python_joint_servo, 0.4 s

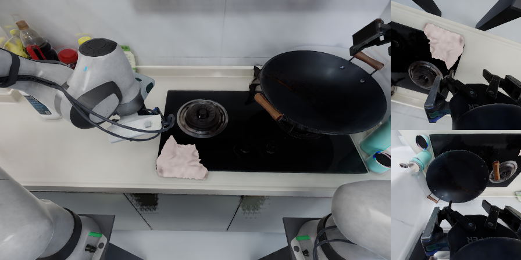R joints -1 -62 -7 -159 -4 126 -6, 356 -406 388, 49 1 -87, -1 100 0, 88. L joints -32 -24 1 -169 2 152 -50, 296 176 120, 9 -5 -99, -29 95 -8, 88. Camera -104 -1 692, 59 2 -80, 2 -100 -1
right.servo_j([-0.016, -1.080, -0.129, -2.766, -0.062, 2.203, -0.097])
right.gripper.move(0.088)
left.servo_j([-0.559, -0.425, 0.010, -2.957, 0.027, 2.646, -0.874])
left.gripper.move(0.088)

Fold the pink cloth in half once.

left.servo_j([-0.722, -0.224, -0.030, -2.996, 0.012, 2.783, -1.154])
